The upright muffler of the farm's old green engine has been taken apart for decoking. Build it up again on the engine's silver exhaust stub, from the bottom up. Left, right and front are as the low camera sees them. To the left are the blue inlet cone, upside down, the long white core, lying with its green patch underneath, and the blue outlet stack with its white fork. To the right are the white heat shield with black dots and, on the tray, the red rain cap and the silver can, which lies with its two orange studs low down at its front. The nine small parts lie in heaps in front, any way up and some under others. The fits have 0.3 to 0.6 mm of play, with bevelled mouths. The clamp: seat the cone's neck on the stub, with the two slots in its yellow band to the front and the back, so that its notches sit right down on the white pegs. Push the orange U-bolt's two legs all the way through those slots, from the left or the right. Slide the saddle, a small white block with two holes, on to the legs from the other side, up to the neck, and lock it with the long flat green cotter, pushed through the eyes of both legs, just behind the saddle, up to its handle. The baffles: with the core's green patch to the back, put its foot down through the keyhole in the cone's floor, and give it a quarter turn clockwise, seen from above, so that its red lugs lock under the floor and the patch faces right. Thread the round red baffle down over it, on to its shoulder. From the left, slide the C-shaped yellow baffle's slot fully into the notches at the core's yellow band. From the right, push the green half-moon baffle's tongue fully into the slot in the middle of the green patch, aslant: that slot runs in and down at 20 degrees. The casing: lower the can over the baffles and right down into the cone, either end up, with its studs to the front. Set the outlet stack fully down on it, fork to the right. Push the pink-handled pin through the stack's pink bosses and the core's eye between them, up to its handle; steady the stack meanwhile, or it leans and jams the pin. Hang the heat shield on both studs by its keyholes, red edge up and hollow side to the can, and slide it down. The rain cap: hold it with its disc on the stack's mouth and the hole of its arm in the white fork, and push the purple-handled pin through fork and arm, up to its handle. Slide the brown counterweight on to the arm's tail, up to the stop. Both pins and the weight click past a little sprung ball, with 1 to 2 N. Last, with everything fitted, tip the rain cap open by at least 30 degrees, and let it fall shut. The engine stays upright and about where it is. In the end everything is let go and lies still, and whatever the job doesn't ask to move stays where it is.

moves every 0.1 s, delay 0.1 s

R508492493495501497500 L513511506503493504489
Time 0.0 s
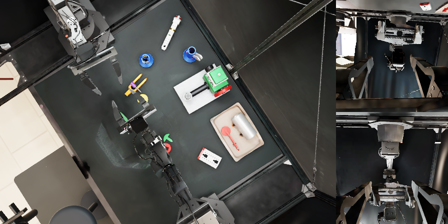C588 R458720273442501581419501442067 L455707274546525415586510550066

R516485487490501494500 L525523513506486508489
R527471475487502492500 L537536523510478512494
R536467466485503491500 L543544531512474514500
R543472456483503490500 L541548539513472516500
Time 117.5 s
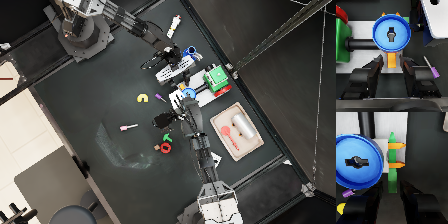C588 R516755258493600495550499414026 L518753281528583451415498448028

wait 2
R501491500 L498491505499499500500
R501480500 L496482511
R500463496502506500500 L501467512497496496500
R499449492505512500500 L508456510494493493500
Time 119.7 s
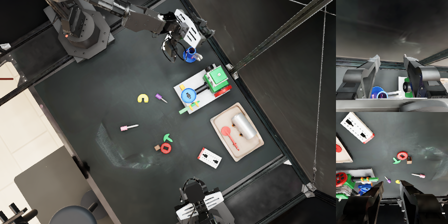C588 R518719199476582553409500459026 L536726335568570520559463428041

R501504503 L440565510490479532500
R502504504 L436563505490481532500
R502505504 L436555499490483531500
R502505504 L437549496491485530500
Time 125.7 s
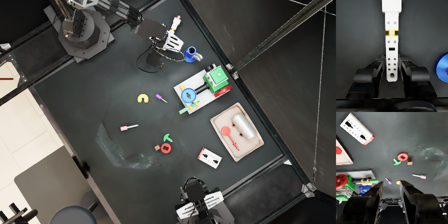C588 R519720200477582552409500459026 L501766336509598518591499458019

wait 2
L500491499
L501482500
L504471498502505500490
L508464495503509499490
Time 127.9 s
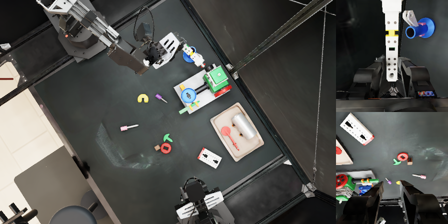C588 R519720200477582552409500459026 L517720317556563553442576471019

L507476472539530509490
L506476471540529509490
L504477469541527509490
L503478468542526509490
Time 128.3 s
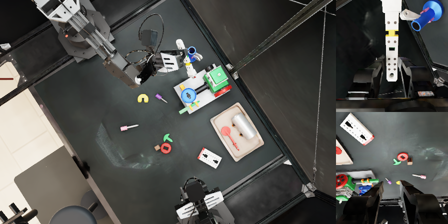C588 R519720200477582552409500459026 L517715308569545557432566530019

L501480465543524508490
L500481463544522507490
L497484462542520506490
L496486463540518505490
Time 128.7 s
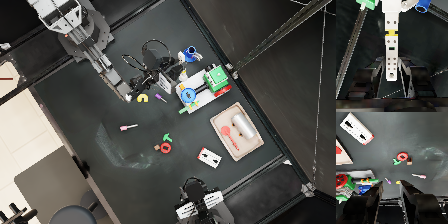C588 R519720200477582552409500459026 L516711297580525554441529575019

L497489471529513502490
L498493480520508500490
L499494489511504499490
L500495494506502499490
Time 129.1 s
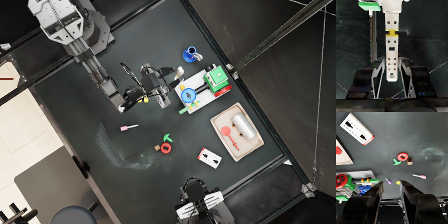C588 R519720200477582552409500459026 L515710290586514550449507586019

L500495496503501499490
L500496496
L500496496
L500496496
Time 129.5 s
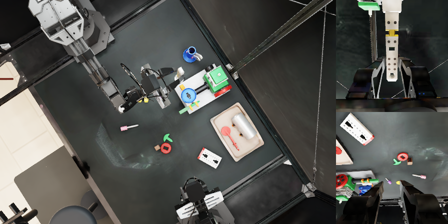C588 R519720200477582552409500459026 L515710290586513550449504586019

L500497496
L500497497
L500498498
L500498499
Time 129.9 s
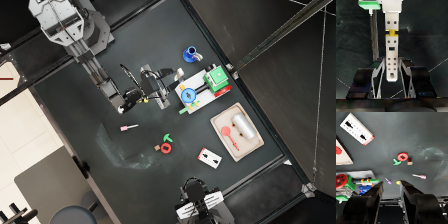C588 R519720200477582552409500459026 L514709289586512549450503587019

L501498499
hold
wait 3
L507500490
L514501481
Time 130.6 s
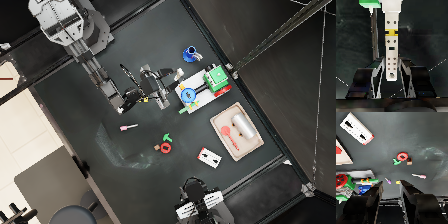C588 R519720200477582552409500459026 L515709288586512549450504587019

L520502474
L520502473
L517501480500499501490
L514503485
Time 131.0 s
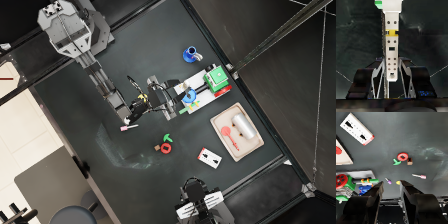C588 R519720200477582552409500459026 L521709278587511549451502587019

L512505488
L509505494
L506506499
L504509502
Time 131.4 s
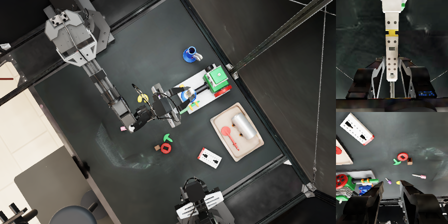C588 R519720200477582552409500459026 L523711274587512549451502587019

L503509503
L503508503
L503508503
L502508504
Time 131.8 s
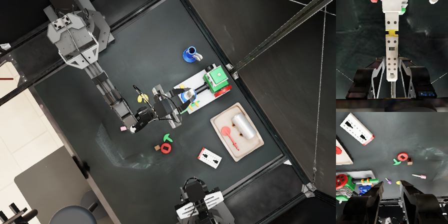C588 R519720200477582552409500459026 L524714274586512549451501587019

L502506504
L502506504
L502506504
L502505505
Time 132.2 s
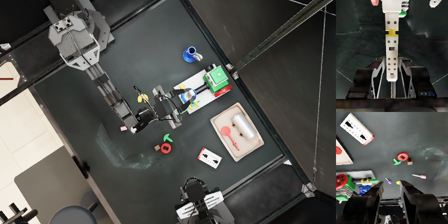C588 R519720200477582552409500459026 L524715274586512549451502587019

L502504505
L502502505
L502502505
L502501505
L502501505
L501501505
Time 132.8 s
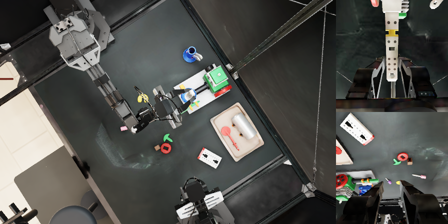C588 R519720200477582552409500459026 L524716274586512549450503587019

L500502503
hold
hold
hold
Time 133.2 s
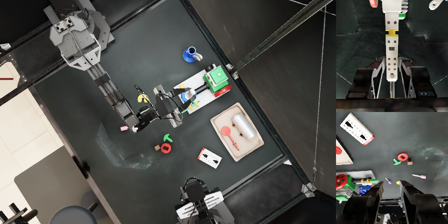C588 R519720200477582552409500459026 L525717275586512549450502587019

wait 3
L499500500
L499501500
L499503500
L499504500
L499506500
L500507499
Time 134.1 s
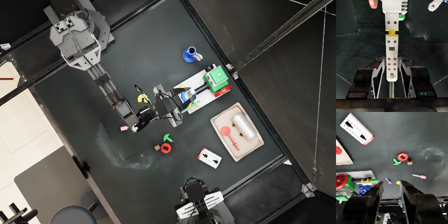C588 R519720200477582552409500459026 L524717275586512549450503586019

L500507499
L500507499
L500506499
L500505499
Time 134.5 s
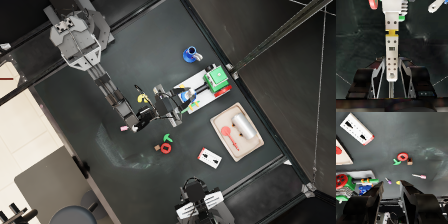C588 R519720200477582552409500459026 L524718275586512549450504586019

L500505499
L500505499
L500504499
L500503499
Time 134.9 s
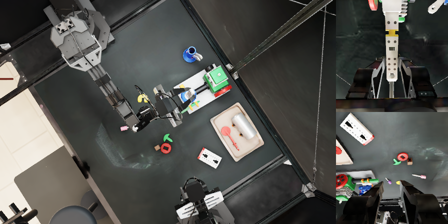C588 R519720200477582552409500459026 L524719275586512550450503586019

L500502499
hold
hold
hold
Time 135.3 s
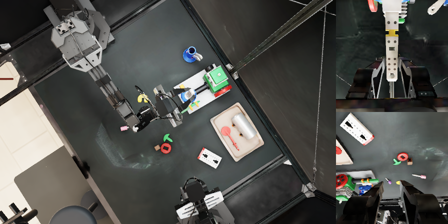C588 R519720200477582552409500459026 L524720275586512550450502586019

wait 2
L500502500
L500503500
L500506500
L500507500
L500506500
L500504500
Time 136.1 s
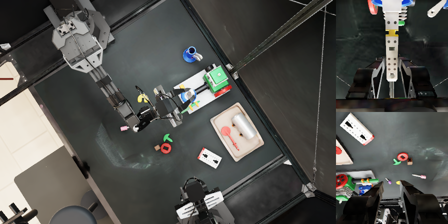C588 R519720200477582552409500459026 L524722275586512550450502586019

hold
hold
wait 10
L501500499500509500490
L502499499500517500490
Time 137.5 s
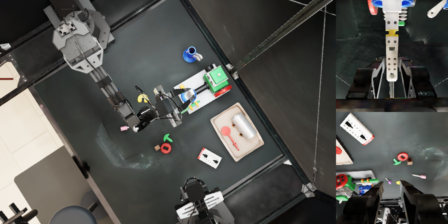C588 R519720200477582552409500459026 L524722275588511547452502588019

L503498499499526500490
L504498498499532500490
L503498498500536500490
L501499497500538501490
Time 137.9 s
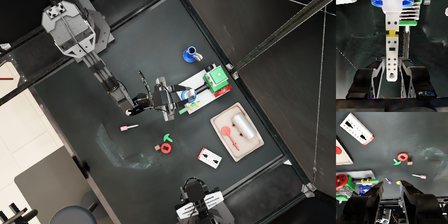C588 R519720200477582552409500459026 L525722274598511519481503598020

L499499496501536501490
L498499497501534500490
L498499496502531500490
L497498497502528500490
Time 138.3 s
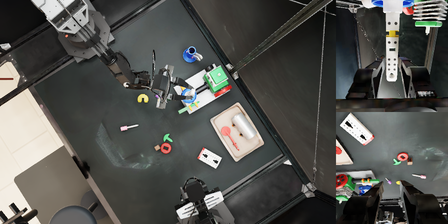C588 R519720200477582552409500459026 L525722273596511476524505597020

L497499497502525499490
L497499497502524499490
L498498497502523498490
L497499497502523498490
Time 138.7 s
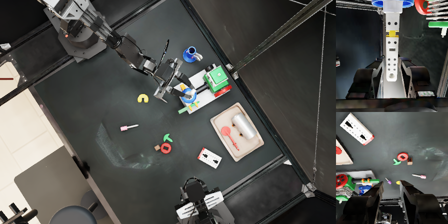C588 R519720200477582552409500459026 L524722272583511445555505584020

L498498497502523498490
L498498496502525497490
L499498495502526497490
L498499496502526497490
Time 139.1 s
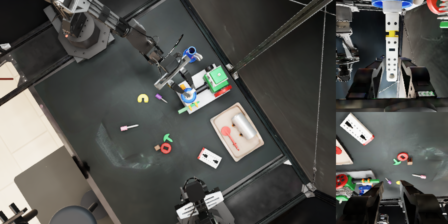C588 R519720200477582552409500459026 L523722272564511424576505565019

L498499496502520497490
L499499498502514498490
L500499498501508498490
L501499499501504498490
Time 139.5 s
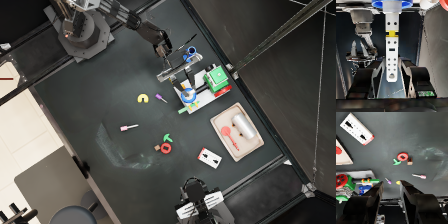C588 R519720200477582552409500459026 L522722271549512414587503550019

hold
hold
L501498499
L502500499
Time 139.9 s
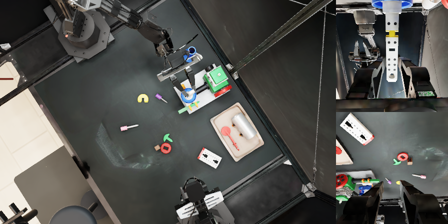C588 R519720200477582552409500459026 L522722271548512413587502549019

L501499499
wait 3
L501500499500500500514
L501499500500500500514
L500498500499500500511
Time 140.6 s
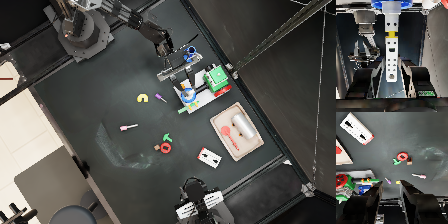C588 R519720200477582552409500459026 L522723271547514413588503548031

L501494500
L501494500
L501495500
L501496500
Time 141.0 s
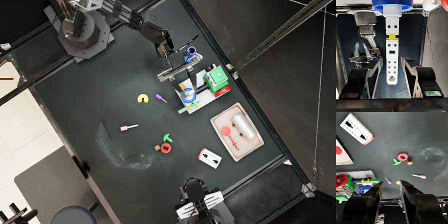C588 R519720200477582552409500459026 L522723271547513413588503548032

L500497500
L500497500
L500497500
L500498500
L500498500
L500498500
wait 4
R495506504492507503535 L495498509
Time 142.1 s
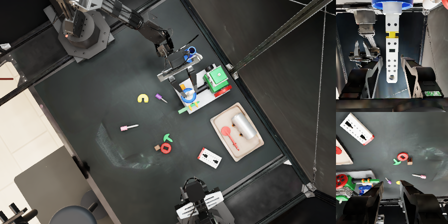C588 R519720200477582552409500459026 L522722271548512413588503548032

R489511508483514506535 L491497518501499499500
R484516514474521509521 L490493524505494499500
R480519517469525511500 L491491523508489498500
R478524519467529511500 L492484518514481498500
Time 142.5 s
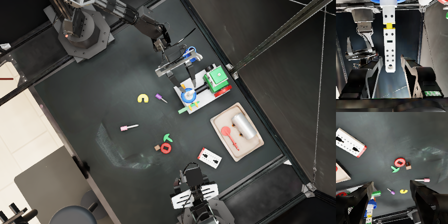C588 R514726204478592532403483483061 L521717277553513416584497553032

R477525520466530510500 L493481514517475499500
R477528521466530509500 L479482513517475504500
R477531523466531509500 L467488516516476510500
R478534524466532508500 L451500522515480517500
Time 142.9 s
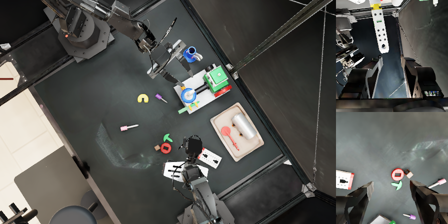C588 R506738211474597500408475530061 L516706283576526440565484575032

R479536524466532507500 L441511523513484521500
R487522515479520504500 L457514517509491516500
R489520513481518504500 L449523514509497520500
R487525516477521504500 L435529516509498525500
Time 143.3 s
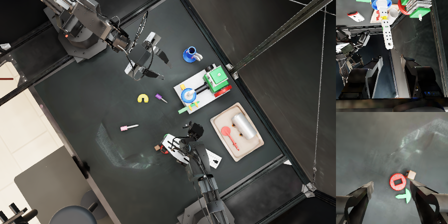C588 R502749218466592479423485562061 L501705289577543454557485581032

R489522513480519504500 L419532514510503528500
R493514510486514503500 L415534513511507528500
R495503505494507502500 L420533515511509526500
R497496502498503501500 L424532516511511525500
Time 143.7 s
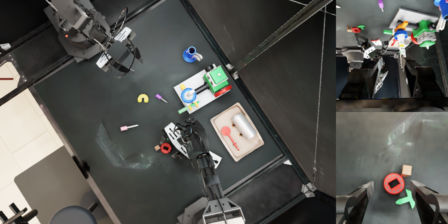C588 R499759222457584467438499579061 L470712295556570456564497577032

R498493501 L445526513510510518500
R499493500 L463521509508507513500
R499492500 L482516505506504508500
R499492500 L492514503505502505500
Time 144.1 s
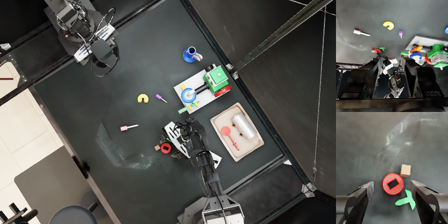C588 R499759222457584467439500579061 L454716298541579454571504570032

R499493500 L498514502505501503500
R499494501 L499513503505500503500
R500494501 L500513502505500503500
R500496500 L500512502505500502500
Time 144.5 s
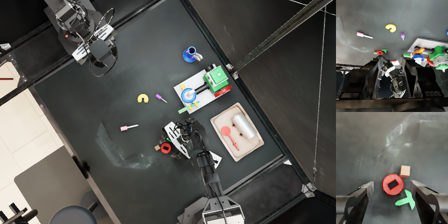C588 R498758222456584467439499579061 L454717298540580455571504570032

L500510502504500502500
L500506501
L500503500
L500502500
